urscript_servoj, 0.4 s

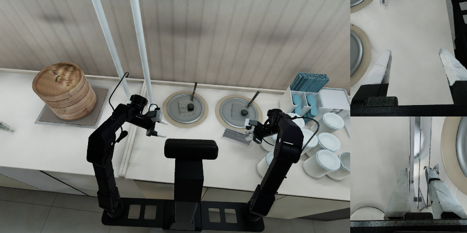R joints -16 110 -79 48 32 -87, 345 -347 99, 19 47 -86, 94 -35 2, 22. L joints -19 103 -93 52 -53 66, 297 92 240, -7 -85 -53, -100 9 0, 61. Camera -140 31 1021, 55 2 -84, 2 -100 0
servoj([-0.2879, 1.9155, -1.3790, 0.8462, 0.5651, -1.5109]) # right
rq_move(200) # right
servoj([-0.3259, 1.7993, -1.6261, 0.9012, -0.9276, 1.1444]) # left
rq_move(100) # left

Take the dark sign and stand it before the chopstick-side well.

servoj([-0.2849, 1.9339, -1.3356, 0.8092, 0.5654, -1.5088]) # right
rq_move(255) # right
rq_move(97) # left
